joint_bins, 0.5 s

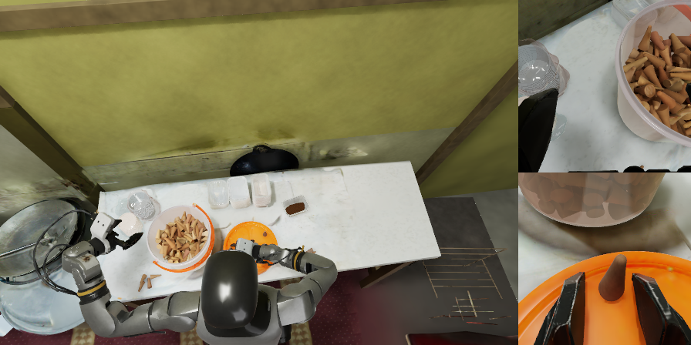R joints -41 -39 78 2 36 -4 11, 225 49 34, 20 85 -49, 98 -19 7, 31. L joints 20 82 62 5 -32 53 -83, 230 341 266, 68 -42 -59, -49 -87 5, 82. Camera -88 -49 1114, 52 -1 -86, -1 -100 0

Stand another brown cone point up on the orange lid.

118 101 122 82 144 151 122 96 128 128 128 128 128 128 128 255
